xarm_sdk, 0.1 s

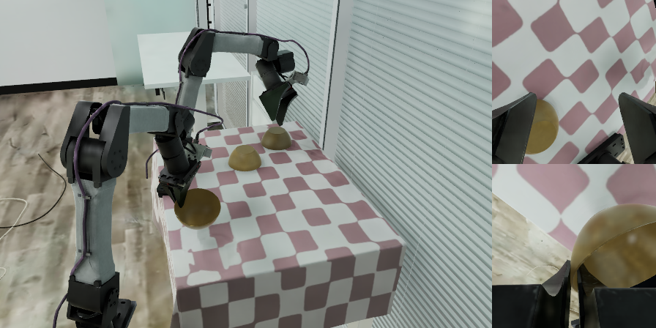R 85 55 103, 16 21 -97, 91 -42 6, 6. L 327 413 190, 46 -59 -67, -26 -81 53, 87. Camera 336 -804 725, -8 86 -50, 100 9 0
right.set_servo_cartesian([84.6, 54.6, 102.7, 176.6, -14.7, 65.9])
right.set_gripper_position(58)
left.set_servo_cartesian([326.9, 413.3, 189.6, 141.7, -31.2, 4.6])
left.set_gripper_position(845)

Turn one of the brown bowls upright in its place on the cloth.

right.set_servo_cartesian([72.8, 22.4, 78.0, 165.2, -0.8, 65.4])
right.set_gripper_position(0)
left.set_servo_cartesian([323.3, 425.7, 196.1, 151.9, -36.2, 0.2])
left.set_gripper_position(847)
